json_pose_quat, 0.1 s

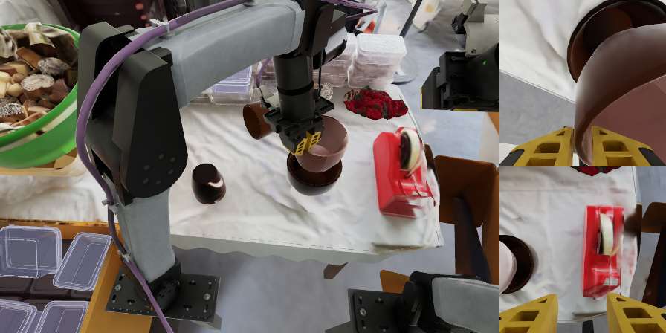R 268 -225 276, 46 0 -89, -1 -100 -1, 29. L 251 -20 171, -14 -19 -97, 58 -81 7, 8. Camera -75 31 570, 57 9 -82, 10 -99 -4
{"right": {"position": [0.268, -0.225, 0.276], "rotation": [0.001, -0.971, 0.007, -0.238], "gripper": 0.029}, "left": {"position": [0.251, -0.020, 0.171], "rotation": [0.068, 0.947, 0.298, -0.094], "gripper": 0.008}}

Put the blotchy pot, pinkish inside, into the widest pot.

{"right": {"rotation": [0.001, -0.971, 0.006, -0.239], "gripper": 0.028}, "left": {"position": [0.254, -0.024, 0.136], "rotation": [0.082, 0.947, 0.297, -0.094], "gripper": 0.000}}
